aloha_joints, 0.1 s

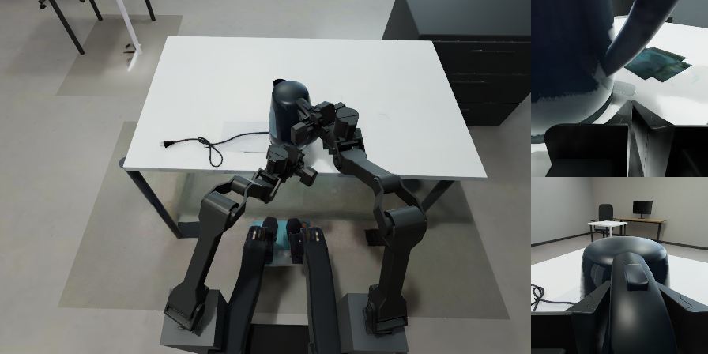R joints 13 116 77 31 -20 -4, 563 -60 202, 83 55 -12, 55 -83 2, 32. L joints -29 135 74 42 8 3, 515 -67 30, 75 -59 -32, -62 -79 0, 0. Camera -119 40 900, 53 2 -85, 2 -100 -1
[-0.508, 2.353, 1.295, 0.733, 0.147, 0.052, 0.00, 0.224, 2.018, 1.342, 0.549, -0.357, -0.062, 0.37]

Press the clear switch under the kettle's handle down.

[-0.504, 2.341, 1.261, 0.756, 0.152, 0.048, 0.00, 0.223, 2.020, 1.349, 0.522, -0.355, -0.064, 0.00]
